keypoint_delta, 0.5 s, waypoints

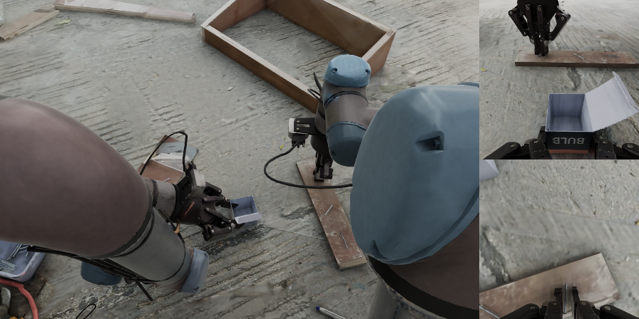R 190 733 536, 0 100 1, 10 -1 99, 12. L -9 741 430, 77 61 19, 24 0 -97, 47. Camera 759, 0 78 62, 100 0 0

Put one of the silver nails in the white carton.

R500502500500500496501500505 L500500500499500505501500496
